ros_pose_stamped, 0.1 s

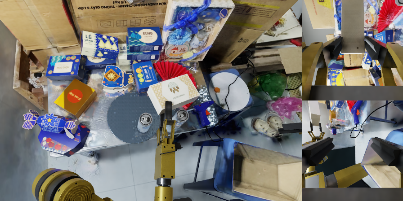R 455 -400 183, 10 85 -52, -1 -52 -85, 81. L 553 59 248, 98 -18 -9, -7 9 -99, 47. Camera 353 207 850, 36 -15 -92, -11 -99 12
right_pose: {position: {x: 0.4553, y: -0.4004, z: 0.1832}, orientation: {x: -0.872, y: 0.030, z: -0.042, w: 0.487}}
right_gripper: {position: 0.0815}
left_pose: {position: {x: 0.5528, y: 0.0591, z: 0.2482}, orientation: {x: -0.449, y: 0.584, z: -0.503, w: 0.451}}
left_gripper: {position: 0.0467}

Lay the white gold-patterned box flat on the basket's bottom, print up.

right_pose: {position: {x: 0.4611, y: -0.3866, z: 0.1990}, orientation: {x: -0.814, y: 0.039, z: -0.047, w: 0.578}}
right_gripper: {position: 0.0769}
left_pose: {position: {x: 0.5333, y: -0.0024, z: 0.2564}, orientation: {x: -0.391, y: 0.622, z: -0.539, w: 0.411}}
left_gripper: {position: 0.0361}
